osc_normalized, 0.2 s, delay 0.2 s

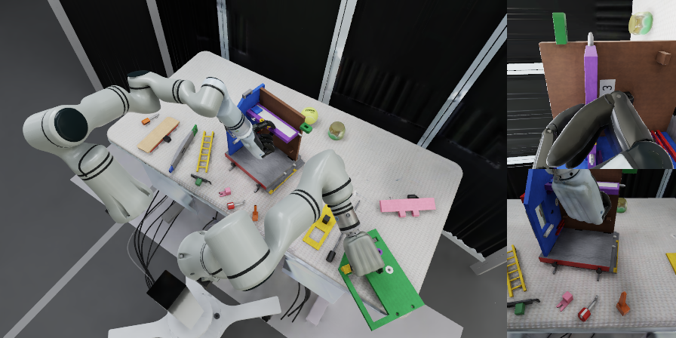R 304 -442 45, 51 -32 -80, -55 -84 -1, 20, tips -15 98 107, -32 117 133, -29 87 77, -41 86 60, -60 81 54. L 455 -13 191, 100 -4 -9, -9 2 -100, 11, tips 14 97 105, 40 108 134, 36 84 80, 48 85 63, 64 81 53. Camera -136 -338 976, 46 31 -83, 57 -82 0

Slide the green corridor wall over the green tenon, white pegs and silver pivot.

[0.079, 0.186, 0.106, 0.143, -0.076, 0.022, 1.00, 0.000, 0.000, 0.000, 0.000, 0.000, 0.000, 0.000, 0.000, 0.000, 0.000, 0.000, 0.000, 0.000, 0.000, 0.000, 0.000, 0.000, 0.000, 0.000, 0.000, 0.000, 1.00, 0.000, 0.000, 0.000, 0.000, 0.000, 0.000, 0.000, 0.000, 0.000, 0.000, 0.000, 0.000, 0.000, 0.000, 0.000]
